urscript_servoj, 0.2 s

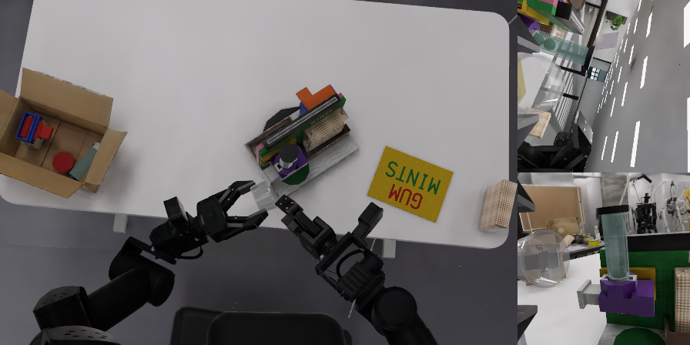R joints 10 -28 30 -105 -105 18 -3, 348 0 180, 56 78 -27, -19 -19 -96, 86. L joints -10 27 -59 -59 56 -49 -41, 361 52 168, 52 -84 17, -84 -47 26, 61. Camera 130 17 1420, 22 3 -97, 14 -99 0
servoj([0.1758, -0.4916, 0.5253, -1.8267, -1.8279, 0.3229, -0.0478]) # right
rq_move(50) # right
servoj([-0.1697, 0.4763, -1.0366, -1.0293, 0.9777, -0.8631, -0.7182]) # left
rq_move(109) # left

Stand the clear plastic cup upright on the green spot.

servoj([0.1401, -0.4450, 0.5451, -1.7830, -1.7954, 0.3134, -0.0529]) # right
servoj([-0.1697, 0.4757, -1.0362, -1.0283, 0.9784, -0.8626, -0.7194]) # left
rq_move(206) # left
